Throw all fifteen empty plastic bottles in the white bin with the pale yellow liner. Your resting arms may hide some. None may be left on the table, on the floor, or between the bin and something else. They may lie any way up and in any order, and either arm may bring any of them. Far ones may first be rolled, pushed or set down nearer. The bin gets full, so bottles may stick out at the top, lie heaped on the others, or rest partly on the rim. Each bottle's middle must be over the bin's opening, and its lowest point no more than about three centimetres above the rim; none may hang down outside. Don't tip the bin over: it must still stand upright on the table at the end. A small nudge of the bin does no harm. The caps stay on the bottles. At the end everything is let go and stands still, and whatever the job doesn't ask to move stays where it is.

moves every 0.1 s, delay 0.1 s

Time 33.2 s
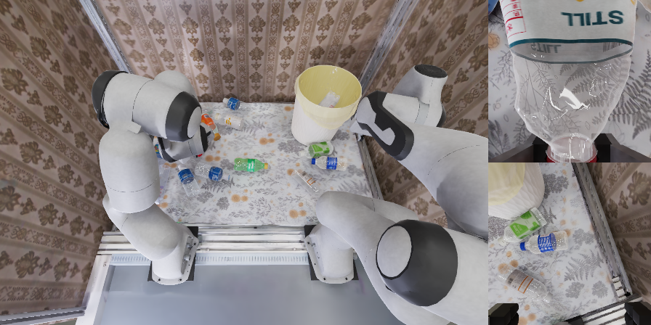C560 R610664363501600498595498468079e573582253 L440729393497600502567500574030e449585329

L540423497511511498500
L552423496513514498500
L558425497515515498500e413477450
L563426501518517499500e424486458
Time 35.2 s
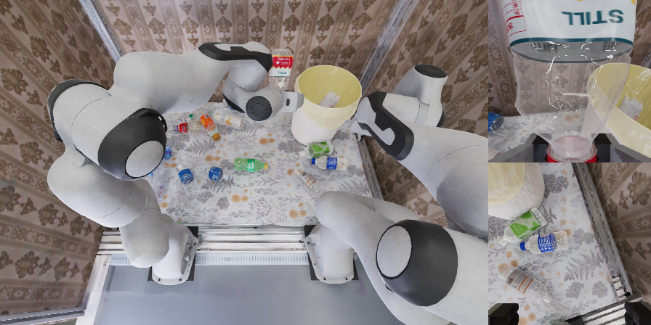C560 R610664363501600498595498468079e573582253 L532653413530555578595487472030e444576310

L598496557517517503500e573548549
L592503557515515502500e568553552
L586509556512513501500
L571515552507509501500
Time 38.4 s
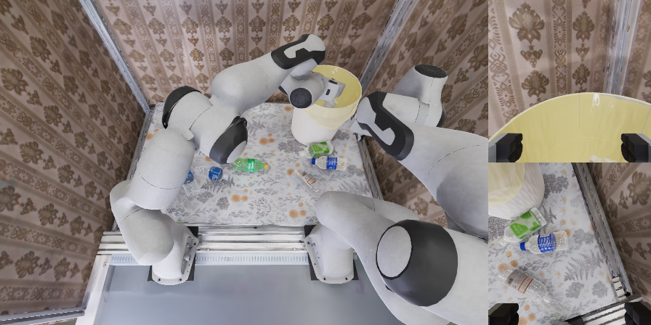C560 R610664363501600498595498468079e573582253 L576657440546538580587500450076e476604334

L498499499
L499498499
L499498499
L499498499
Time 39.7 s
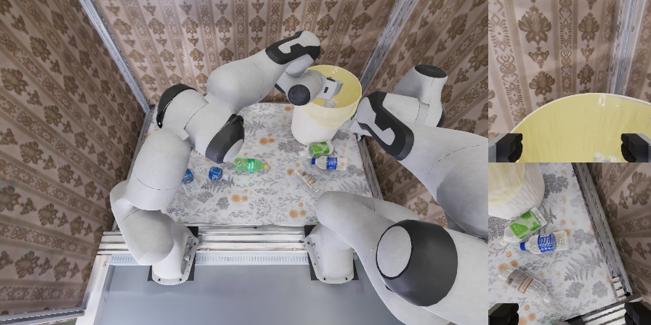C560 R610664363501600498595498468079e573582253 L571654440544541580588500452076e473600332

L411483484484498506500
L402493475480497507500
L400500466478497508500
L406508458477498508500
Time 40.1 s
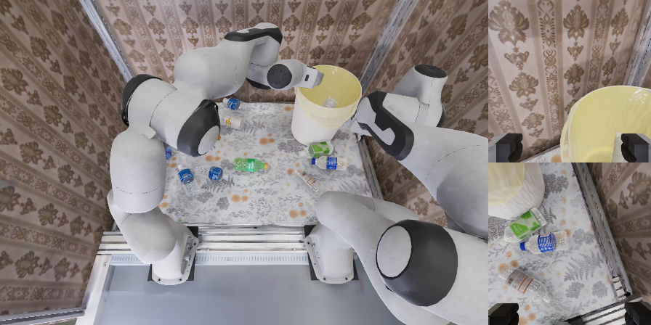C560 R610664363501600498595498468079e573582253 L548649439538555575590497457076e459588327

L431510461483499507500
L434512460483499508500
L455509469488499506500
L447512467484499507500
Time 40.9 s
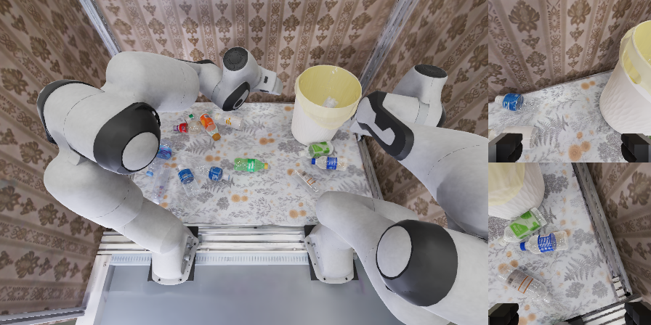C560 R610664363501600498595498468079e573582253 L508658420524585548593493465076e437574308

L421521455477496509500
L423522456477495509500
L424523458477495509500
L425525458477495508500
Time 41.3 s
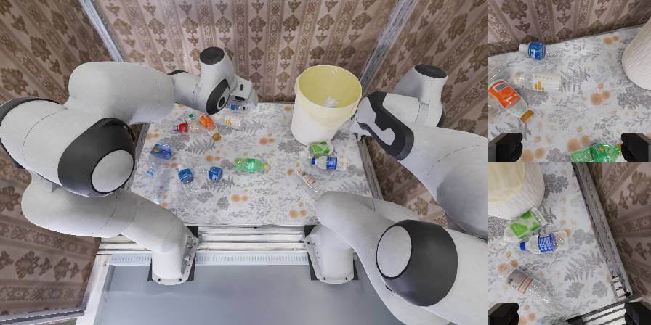C560 R610664363501600498595498468079e573582253 L481668404512597521596494472076e430571296

L426526459478495508500
L426527459479495508500e493500482
L426527460480495508500e496500485
L425528460482495508500
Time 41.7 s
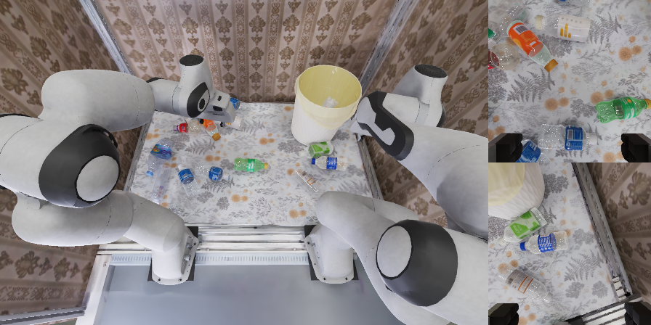C560 R610664363501600498595498468079e573582253 L459677389503600496598496478076e425571290

L426529460483496507500
L424530460486497507500
L422531460487497507500
L421532460492498505500
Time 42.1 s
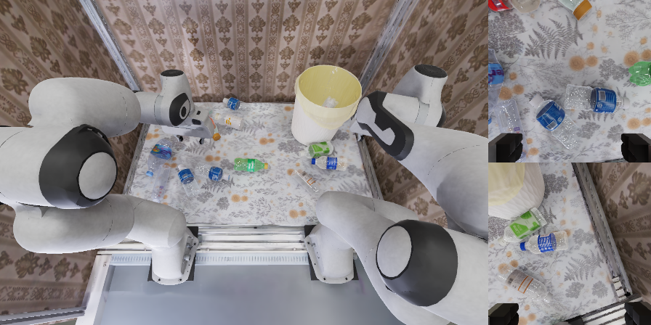C560 R610664363501600498595498468079e573582253 L440687377499598479598497483076e424571288

L422533459496499504500
L428530463
L434528468503500502500
L444524475504501502500
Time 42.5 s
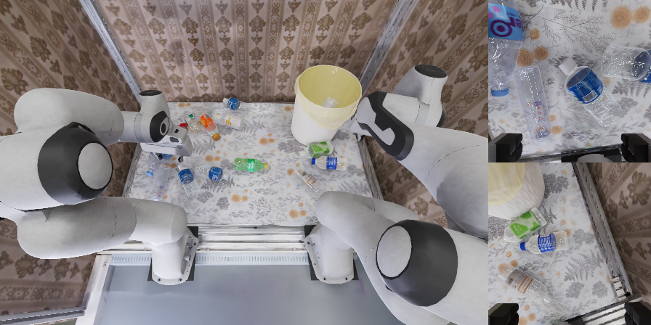C560 R610664363501600498595498468079e573582253 L418697362497596471599498485076e422571285

L452520481505501502500
L462515488504501502500
L468512493504501502500
L475507499504500502500
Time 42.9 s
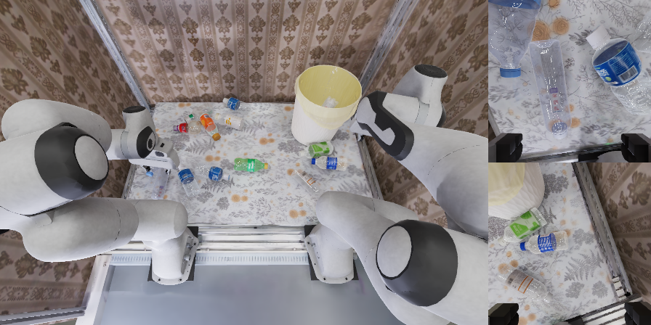C560 R610664363501600498595498468079e573582253 L407704353498596471599497484076e421572283

L480505503503500503500
L484503506503500503500
L487502508503501503500
L487501509503501503500
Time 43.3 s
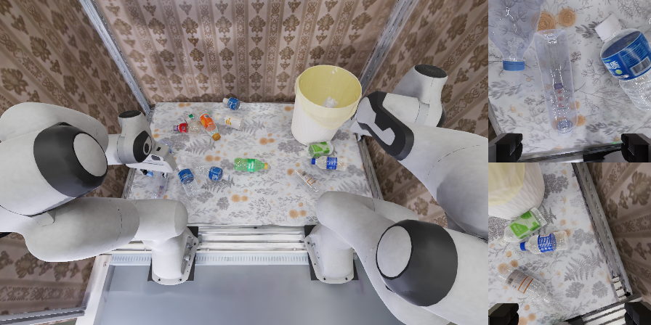C560 R610664363501600498595498468079e573582253 L404706351498596472599497485076e421572283

L487501509502500503500
L487500509502500503500
L487500509502500503500
L489500508
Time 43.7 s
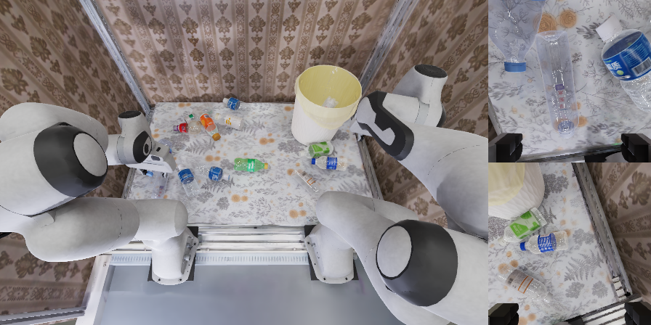C560 R610664363501600498595498468079e573582253 L403706351498596473599498484076e421572283

L492501507
L495501505
L498501504
L499501503
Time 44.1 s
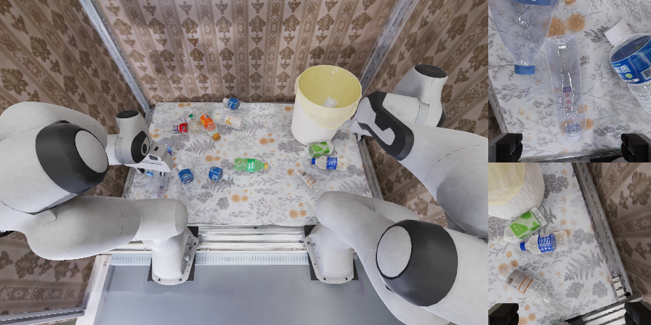C560 R610664363501600498595498468079e573582253 L401706353496597475599500484076e421572284

hold
hold
hold
L502499499
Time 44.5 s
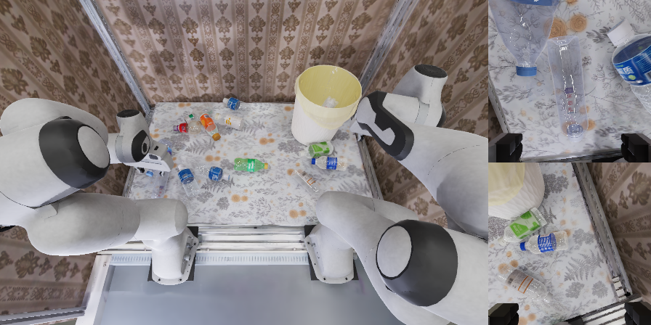C560 R610664363501600498595498468079e573582253 L400706353496596474599500484076e421571286

L502499499
hold
hold
hold
hold
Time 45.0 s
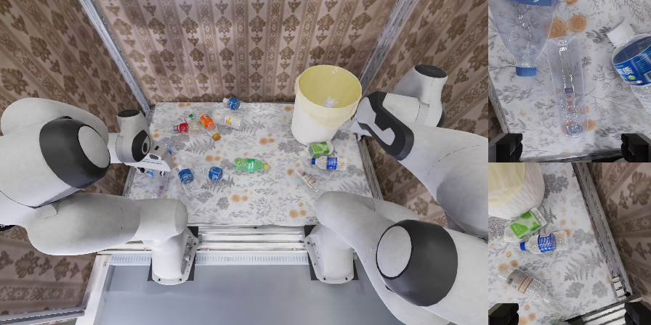C560 R610664363501600498595498468079e573582253 L401706353495596474599500484076e421571286

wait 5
L499508497501498499500
L498517495500497499500
L497533492500493499500
L495546490500490499500
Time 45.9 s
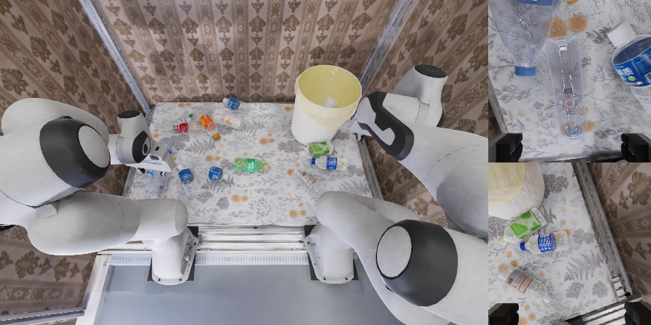C560 R610664363501600498595498468079e573582253 L401707353496597475599501485076e421571288

L494556489499490500500
L494562489498491500500
L494557491497494500500
L493552492497496500500
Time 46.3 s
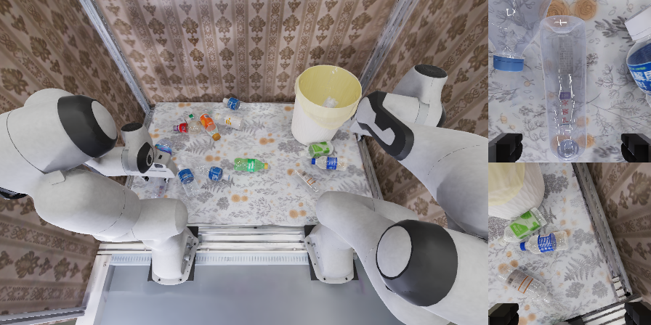C560 R610664363501600498595498468079e573582253 L401720350499597477600500494076e419572301

L492541495497498500500
L492533499
L492523502
L492517504
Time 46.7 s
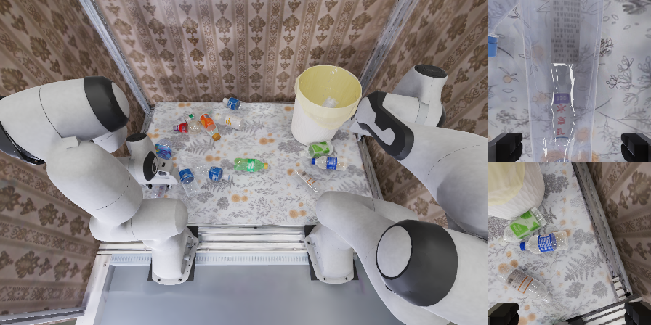C560 R610664363501600498595498468079e573582253 L401730347500597475600500498076e418576317

L493512504
L493509504
L493507504500502500495
L493507504500502500495
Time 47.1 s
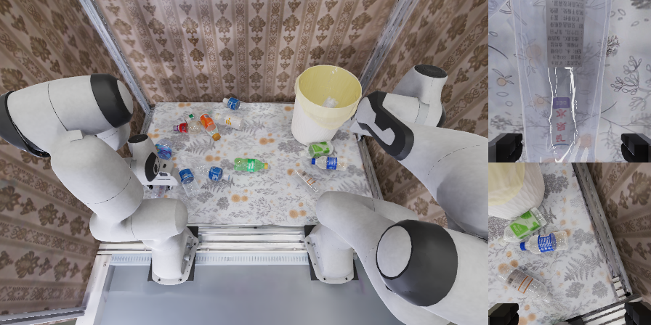C560 R610664363501600498595498468079e573582253 L401732347499597474600500498075e418578321

L493506504500502500491
L494506502499501500491
L495505501499501500491
L497503501500501500491
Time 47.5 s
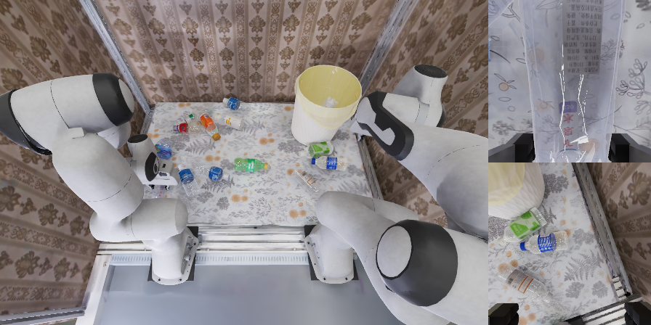C560 R610664363501600498595498468079e573582253 L400733348499597474600500497055e417578323

L499501500500500500491
L500500500500500500491
L500499500500500500491
L500499500500500500495
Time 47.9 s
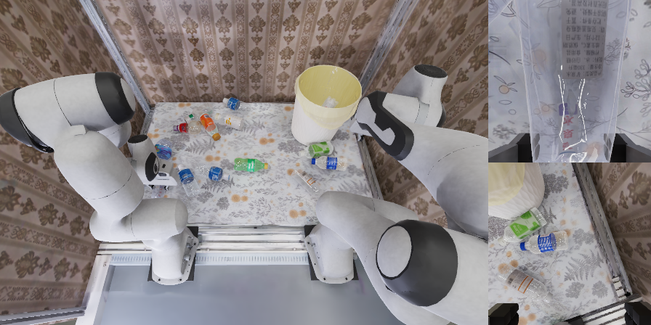C560 R610664363501600498595498468079e573582253 L399734348499597474600500496049e417579325

L500499500500500500495
L500499500500500500495
L500499500500499500506
hold
hold
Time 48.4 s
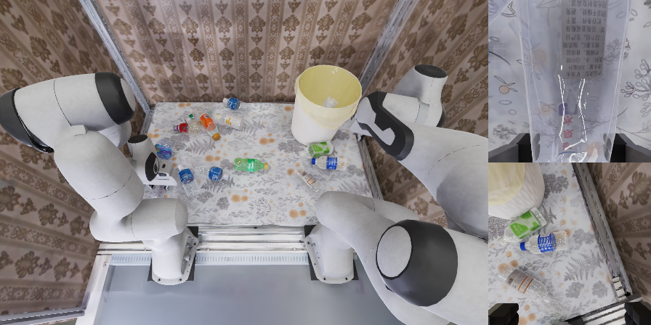C560 R610664363501600498595498468079e573582253 L399734348499597474600500496049e417579325

L505489503
L509479507
L524464514
L538451521
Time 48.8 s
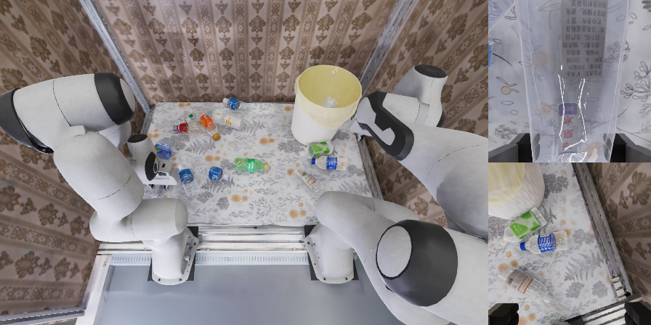C560 R610664363501600498595498468079e573582253 L400732349499596474600500496049e418578321

L558438529503500500500
L570430532505501499500
L578427532508502498500
L579427530509503497500
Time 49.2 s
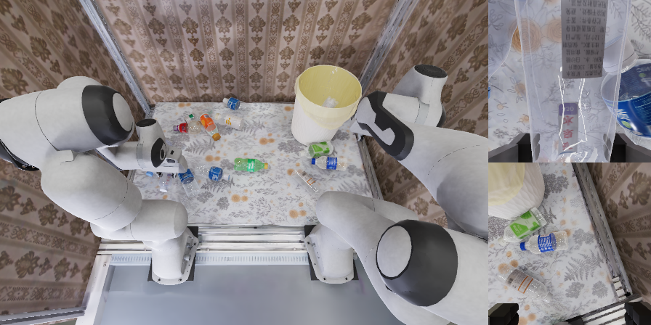C560 R610664363501600498595498468079e573582253 L413720359499597476600499494049e422573308

L579430528510503496500
L577432526511503496500
L577435525512503495500
L577437525512504495500
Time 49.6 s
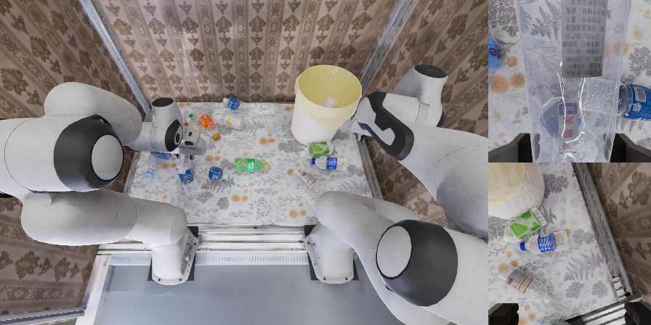C560 R610664363501600498595498468079e573582253 L436702372502599488599497488049e425571292

L577439525512504495500
L577441525512505495500
L578442525513505495500
L578444526513505495500
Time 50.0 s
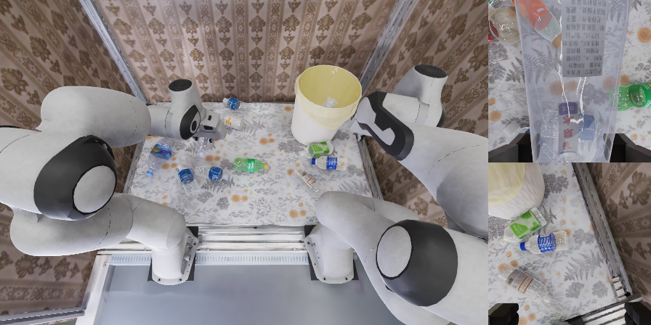C560 R610664363501600498595498468079e573582253 L458685383507600503598494481049e426571286

L579445527514505494500
L579447529515505494500
L580451531515505494500
L582454532515505494500
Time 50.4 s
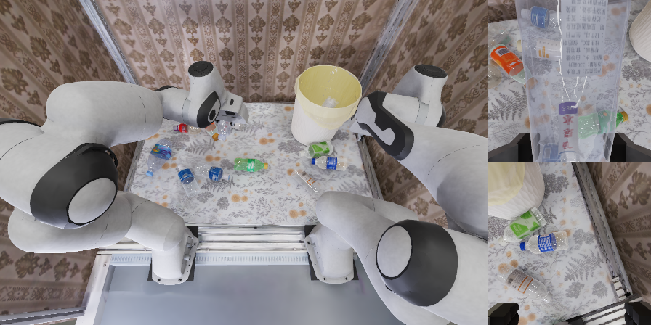C560 R610664363501600498595498468079e573582253 L484668394515597521595492471049e428571288

L583456533516506494500
L584457534516506494500
L585458534516506495500
L587458534516505495500
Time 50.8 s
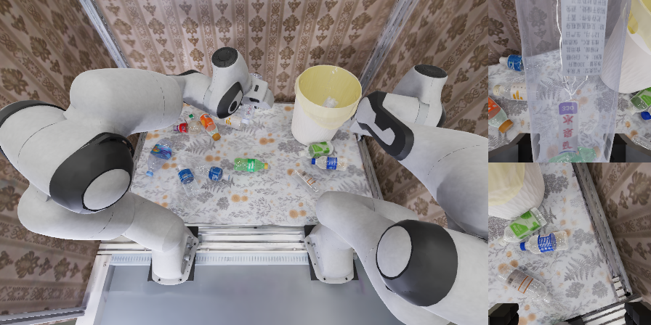C560 R610664363501600498595498468079e573582253 L505657403522592534592491463049e433572295

L589460534516505494500
L592461534516505494500
L594466533515505494500
L596469532515505494500
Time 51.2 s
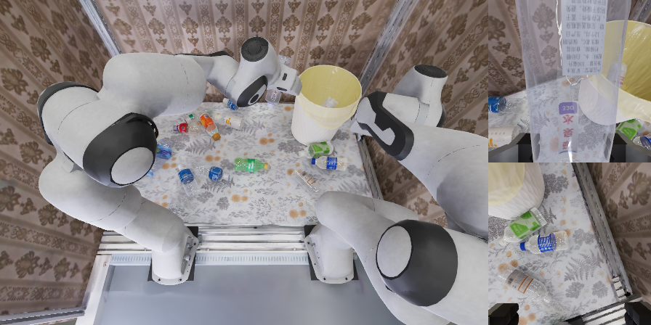C560 R610664363501600498595498468079e573582253 L529647414529584546589494455049e440574307

L600476530515505493500
L602481529514505493500
L603493526514504494500
L603503524514504494500
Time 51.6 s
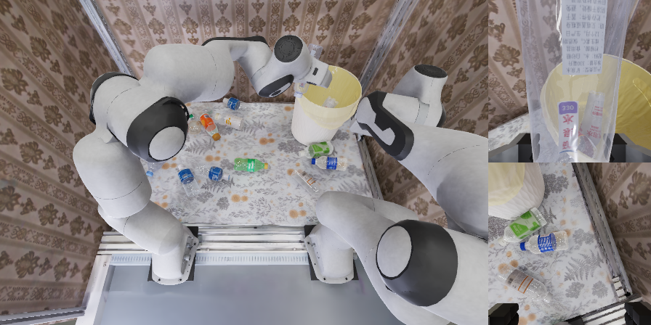C560 R610664363501600498595498468079e573582253 L556643422537575555585496448049e451582322

L593515519513503494500
L582523515512502494500
L562524511511501495500
L547521508510500496500
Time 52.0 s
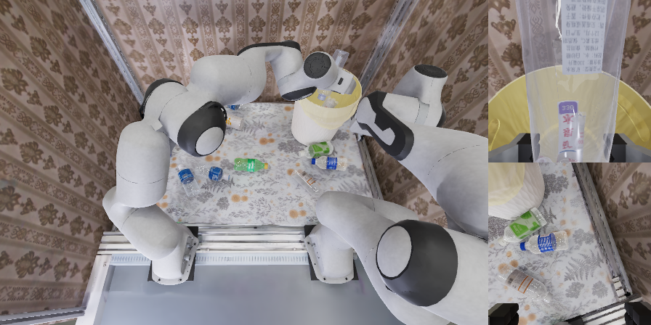C560 R610664363501600498595498468079e573582253 L583656426543568559582498443049e468597333

L532511506509500496500
L522503504508499496500
L514492503507499496500
L510485502506499496500
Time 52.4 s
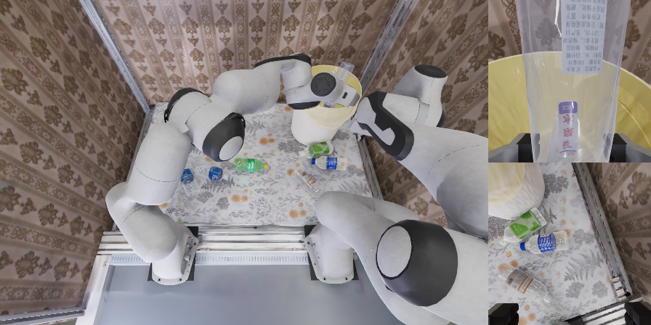C560 R610664363501600498595498468079e573582253 L589667428544565561581500441049e476606336

L507479500505498497529
L506475500505498497529
L506474499505498497520
L506475498504498497500
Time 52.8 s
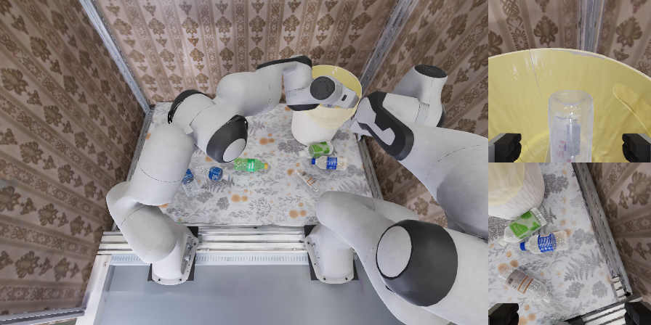C560 R610664363501600498595498468079e573582253 L589668428545564562581500441079e477608337

L506476498504498497500
L505476498504498497500
L504479498503499498500
L502484497
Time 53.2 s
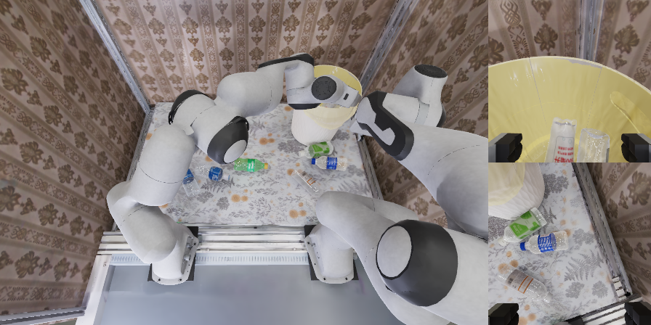C560 R610664363501600498595498468079e573582253 L591665428546562564581500442077e477607336

L498491498
L496496499
L495500500
L496502499
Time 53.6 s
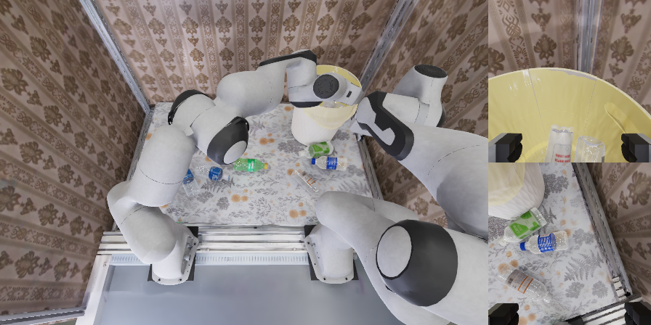C560 R610664363501600498595498468079e573582253 L592661428547560565581500442077e477607335

L496503498
L497503498
L497502498
L498501498
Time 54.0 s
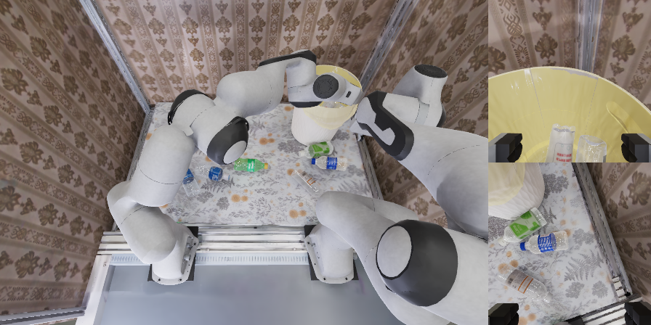C560 R610664363501600498595498468079e573582253 L591661428546561565582500442077e477607335

L499499498
hold
hold
hold
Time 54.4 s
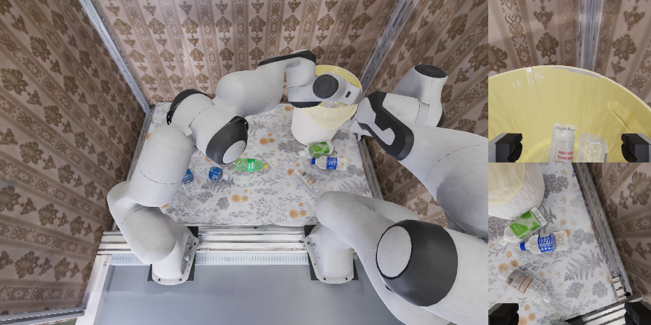C560 R610664363501600498595498468079e573582253 L591661428545561565582500442077e477606335

hold
hold
hold
hold
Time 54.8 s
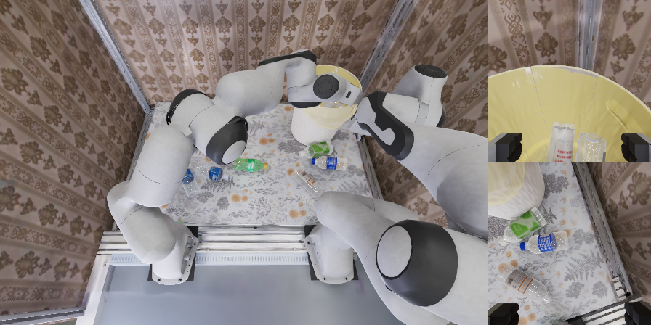C560 R610664363501600498595498468079e573582253 L591661427545561565582500442077e476605335

L494493498499499500500
L488486494
L469479490497499502500
L451474487495498502500
L427477485492497504500
L409482483490497505500
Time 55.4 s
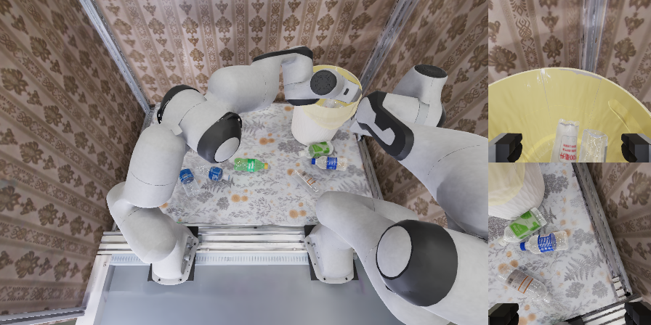C560 R610664363501600498595498468079e573582253 L585656426544563564583499444077e471599332

L398491479488496507500
L393499476487496507500
L393506472486496508500
L395510471485496508500
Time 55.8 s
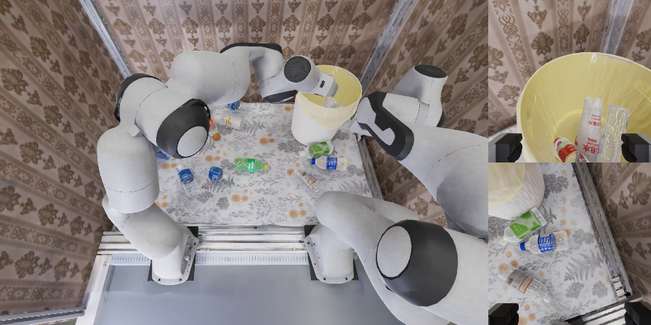C560 R610664363501600498595498468079e573582253 L558653423537572559586498448077e456585325

L397514470485496508500
L399515471485495507500
L401516471486495507500
L403517472486495507500
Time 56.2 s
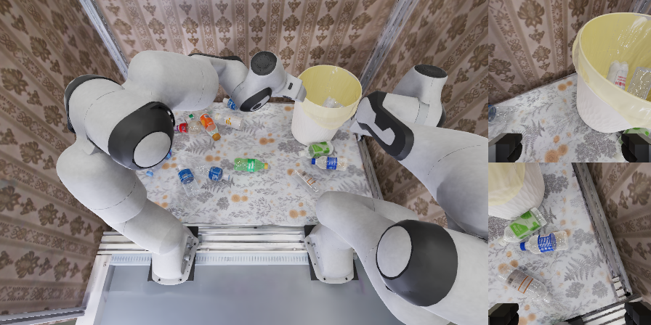C560 R610664363501600498595498468079e573582253 L529658415528584547589496454077e443576313

L405518472486495507500
L407518474486495507500
L408519475487494506500
L409519476487494506500
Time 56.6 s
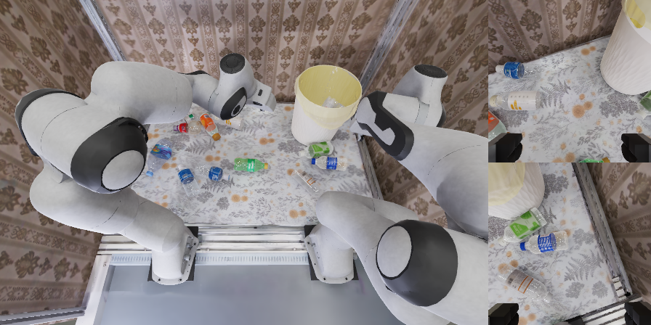C560 R610664363501600498595498468079e573582253 L501665406518593533592497460077e435572300

L411521476487494505500
L412521476488495505500
L414522476488495504495
L414523476489495504495
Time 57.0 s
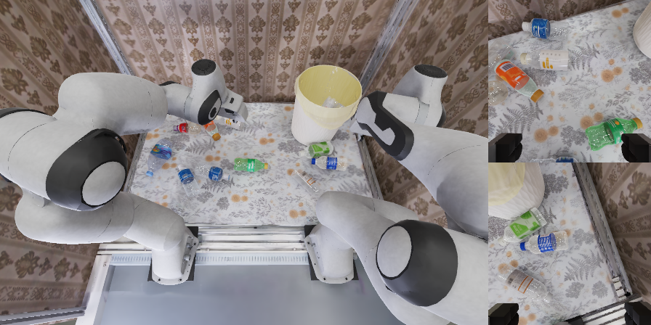C560 R610664363501600498595498468079e573582253 L474674397508598519594498466076e428571291

L415524476490495504491
L415525477491496504494
L414526478492497504492
L414526478493497504505
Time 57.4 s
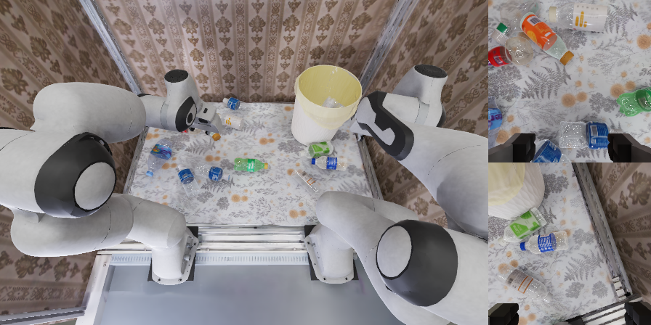C560 R610664363501600498595498468079e573582253 L448683388503600506596499472058e425571286

L413527479496498502500
L413527479498499502500
L413528479
L414529481
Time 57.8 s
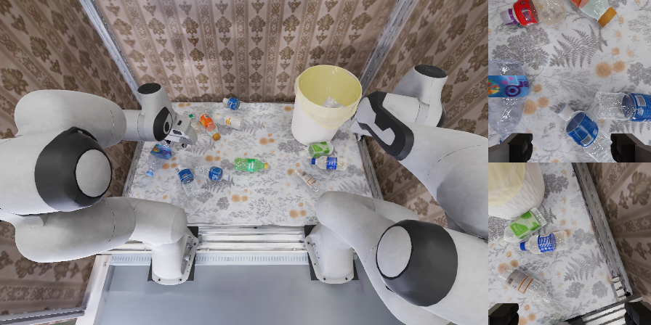C560 R610664363501600498595498468079e573582253 L423692378500600497597499475060e422571284

L420528483504501500500
L425528486504501500500
L435526491503501501500
L443524495503501502500
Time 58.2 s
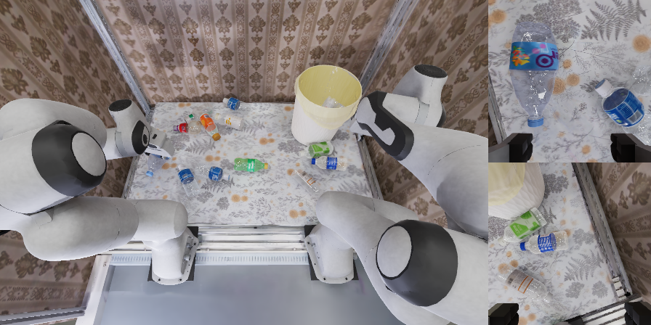C560 R610664363501600498595498468079e573582253 L401700369502600498597498475060e420572284

L453520499502501502500
L460517502502501502500
L468513504502501503500
L473509507502500503500
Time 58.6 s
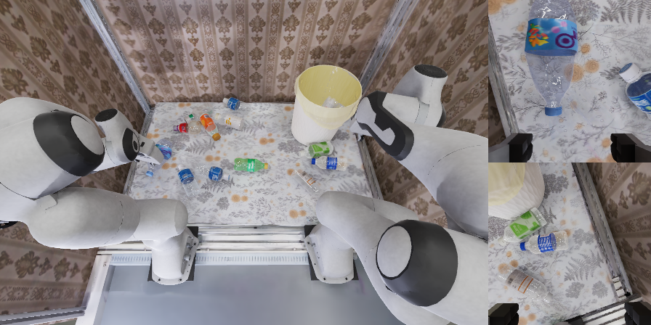C560 R610664363501600498595498468079e573582253 L391705365503600498597497475060e418572289

L478506509502500503500
L481504510502500503500
L482502511502500503500
L482502511502500503500
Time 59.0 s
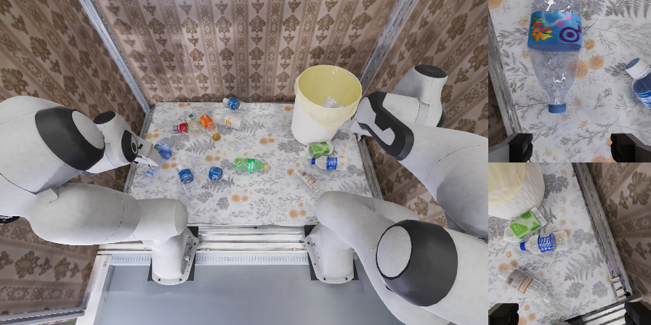C560 R610664363501600498595498468079e573582253 L389706364502600498597497475060e418572291

L482502511502500503500
L482502511502500503500
L484502509
L489503506
L495502504
